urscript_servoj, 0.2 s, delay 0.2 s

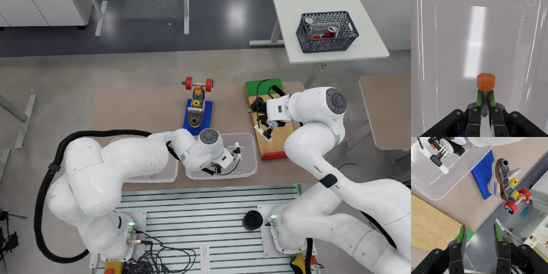R joints 34 -58 -5 -148 4 123 -116, 326 -211 370, 40 40 -83, 42 72 55, 43. L joints -60 8 -3 -134 -4 150 31, 253 -83 18, 1 -15 -99, -100 -6 -1, 11. Camera -146 5 1179, 43 -3 -90, -5 -100 1
servoj([0.5947, -1.0107, -0.0956, -2.5763, 0.0675, 2.1453, -2.0224]) # right
rq_move(129) # right
servoj([-1.0403, 0.1367, -0.0446, -2.3319, -0.0767, 2.6124, 0.5473]) # left
rq_move(223) # left

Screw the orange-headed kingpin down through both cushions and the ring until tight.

rq_move(131) # right
servoj([-1.0352, 0.1451, -0.0459, -2.3298, -0.0915, 2.6177, 0.5710]) # left
rq_move(255) # left
